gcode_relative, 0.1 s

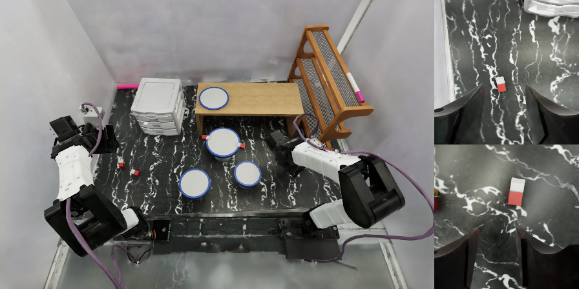R 241 -282 50, 34 -56 -76, -84 -54 3, 45. L 292 432 161, 72 -3 -70, -2 -100 2, 46. Camera -122 11 846, 51 2 -86, 0 -100 -2

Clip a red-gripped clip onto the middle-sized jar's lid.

T1 G91 G1 X-1.7 Y-1.6 Z-3.0 A-0.9 B0.1 C-0.5 S46.2
T2 G91 G1 X-6.8 Y-2.8 Z-26.4 A-0.5 B0.5 C0.7 S46.1
